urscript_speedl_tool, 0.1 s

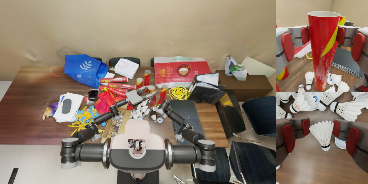R 156 1416 620, -15 98 16, 99 14 10, 51. L 138 1167 782, 86 12 50, 51 -11 -85, 58. Camera 1462, 0 84 55, 100 0 0

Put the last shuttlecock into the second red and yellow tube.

speedl(in_tool([0.087, -0.007, -0.260, 0.06, 0.23, -0.11]), a=5) # right
rq_move(134) # right
speedl(in_tool([0.000, 0.000, 0.000, 0.00, 0.00, 0.00]), a=5) # left
rq_move(117) # left
